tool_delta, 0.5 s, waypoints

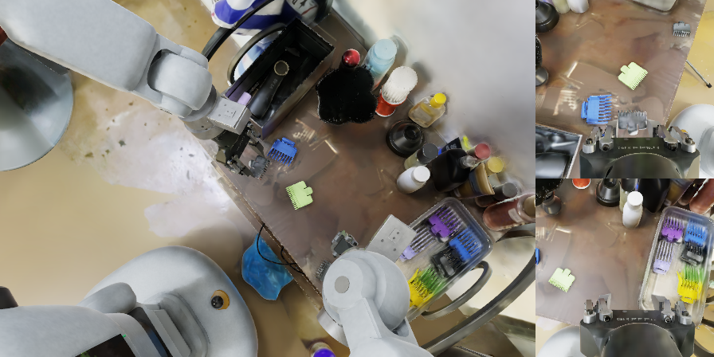R 167 828 29, 20 96 19, 79 -5 -61, 62. L -22 912 202, 39 89 -23, -46 -3 -89, 43. Camera 962, 0 98 19, 100 0 0

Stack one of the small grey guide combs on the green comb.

R505338585491491558499 L500500500500500500488
